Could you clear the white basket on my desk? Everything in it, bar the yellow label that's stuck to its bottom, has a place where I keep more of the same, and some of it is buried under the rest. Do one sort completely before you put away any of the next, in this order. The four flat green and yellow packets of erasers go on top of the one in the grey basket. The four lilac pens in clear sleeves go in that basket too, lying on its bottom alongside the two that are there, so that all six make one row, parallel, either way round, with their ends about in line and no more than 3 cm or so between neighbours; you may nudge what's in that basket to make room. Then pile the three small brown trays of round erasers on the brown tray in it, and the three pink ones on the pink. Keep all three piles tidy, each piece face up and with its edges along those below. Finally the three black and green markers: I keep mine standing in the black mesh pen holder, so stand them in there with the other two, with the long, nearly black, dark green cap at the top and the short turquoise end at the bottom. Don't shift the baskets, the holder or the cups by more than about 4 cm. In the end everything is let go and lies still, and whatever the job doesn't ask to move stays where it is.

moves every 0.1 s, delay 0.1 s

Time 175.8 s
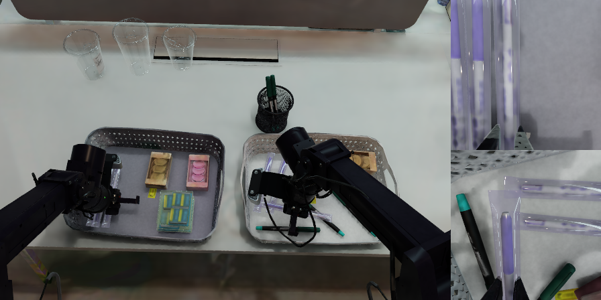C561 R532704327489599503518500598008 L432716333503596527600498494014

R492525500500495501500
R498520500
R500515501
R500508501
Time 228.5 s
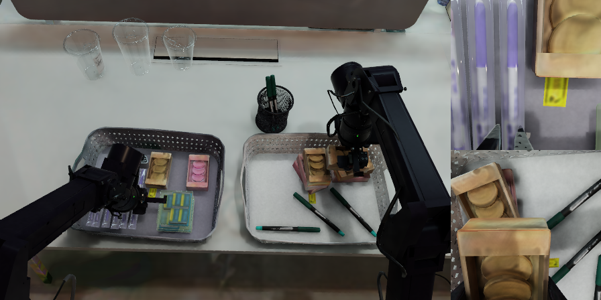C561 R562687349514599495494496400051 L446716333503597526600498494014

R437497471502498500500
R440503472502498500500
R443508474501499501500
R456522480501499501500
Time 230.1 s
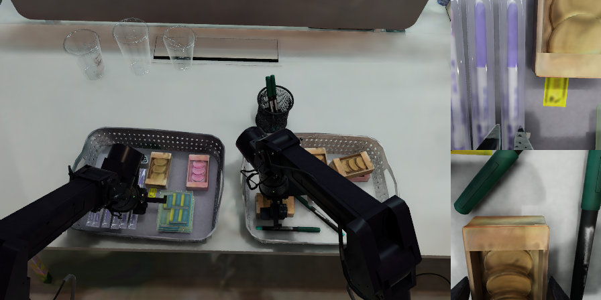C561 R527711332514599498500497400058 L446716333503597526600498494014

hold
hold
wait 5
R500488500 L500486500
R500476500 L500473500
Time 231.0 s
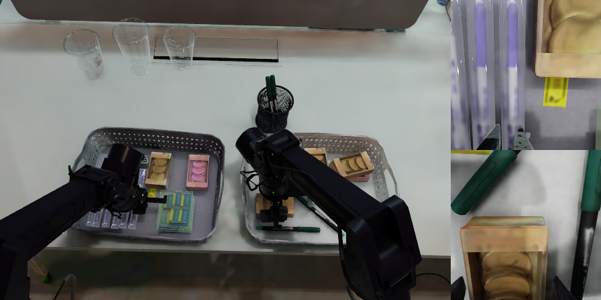C561 R527711332514599497501497400061 L446715333503597526600498494014

R510468498 L505455499500508501540
R520467495 L509447498498515502540
R542475490 L525453495496523502537
R559482487 L538464493495528502518
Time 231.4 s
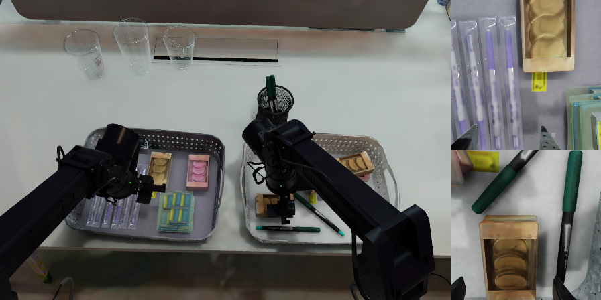C561 R532700331513599498501498400061 L449698335505596526599500484053

R568488487 L552481492494534502507
R568492488 L557493493495536502500
R568493488 L560500493496539501500
R568493488 L560500495497540500500
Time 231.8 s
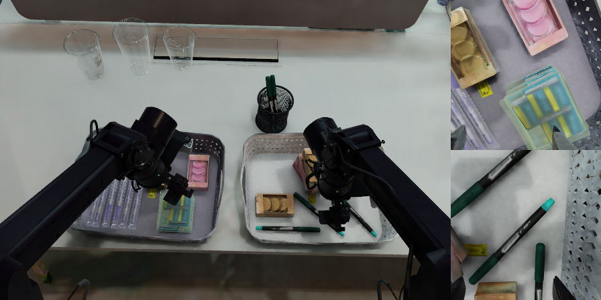C561 R557695325513599497499497400061 L469691334512598517583500445065

R562493489 L560500496498540499500
R558494489 L560501495499540498500
R543496492 L561501494500539497500
R531497495 L563500494500537497500
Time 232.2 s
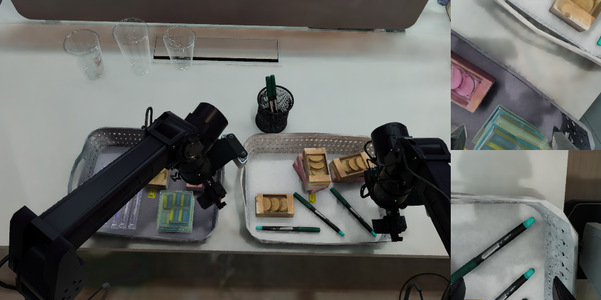C561 R581692321513599497499497400061 L493691333520598508547498412065

R515499498 L562503495500533497500
R506500500 L559507494500529497500
L543511493500520498500
L529512494499513498500
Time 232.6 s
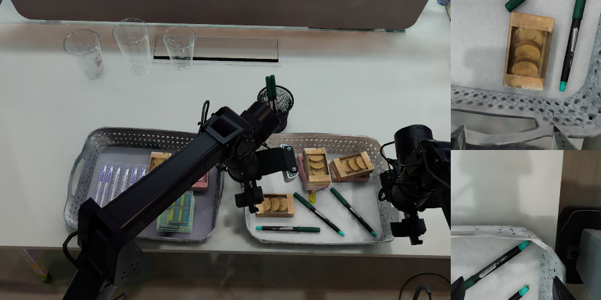C561 R587692319513599497501497400061 L516693333525597501510498401065

L514506496499507499500
L505502498499503499500
L501498497
L502498498
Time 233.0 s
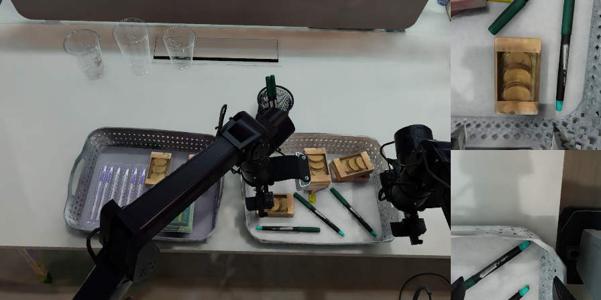C561 R587692320513599497501497400061 L521696332525597498502497400065

L502498498
L502498498
L502498498
L501498499
hold
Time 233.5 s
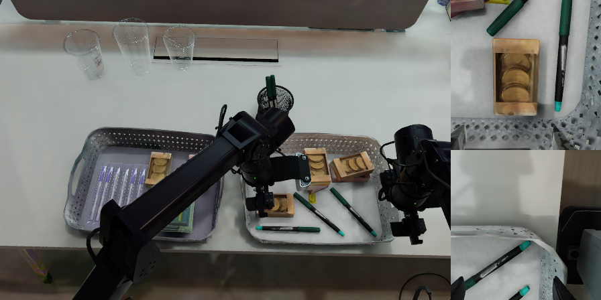C561 R587692320513599498501497400061 L521696332526597497502497400065

hold
L507509499
L513519499
L517533500500501500500
L517545500
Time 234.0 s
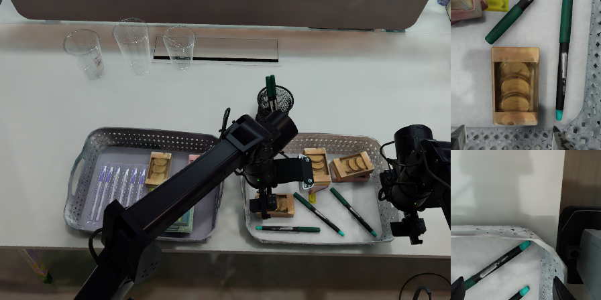C561 R586692320513599497501497400061 L524699332527596498500498400065

L510539501
L504528502
L502516503
L501511503
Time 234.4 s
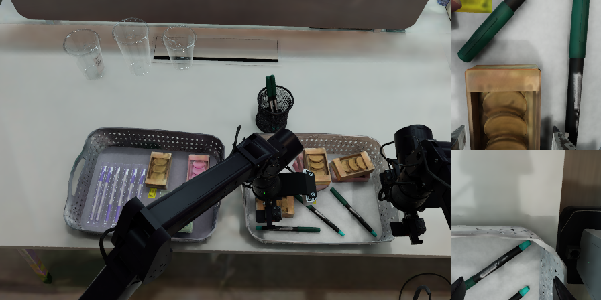C561 R586692320513599497501497400061 L527712331526596496499496400065

L500505502
L499504501
L499501501501499500494
L499500502501499500494
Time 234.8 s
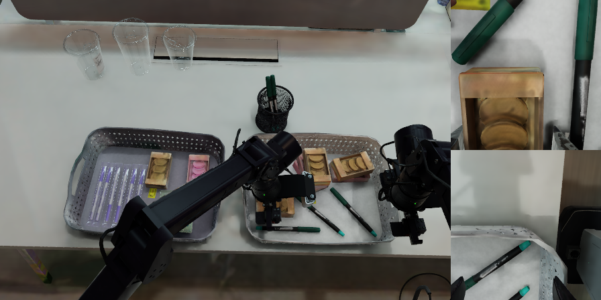C561 R586692320513599497501497400061 L528715331526596496499497400064

L500499502501499500487
L500498502501499500487
L500499502501499500487
L500499502501499500487
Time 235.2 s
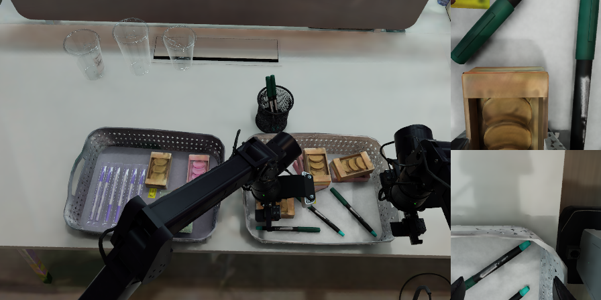C561 R586692320513599497501497400061 L527715331526596497499497400052

L500499501500500500494
L500499500500500500494
L499489500500500500494
L499479500500500500504
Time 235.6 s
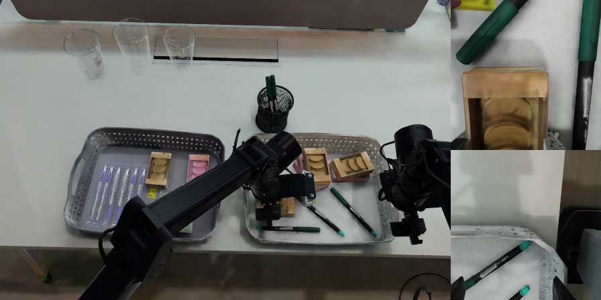C561 R586692320513599497501497400061 L528714331527596497500497400051

L496464501501500499500
L492456501501500499500
L491462501501500499500
L490472500501500499500
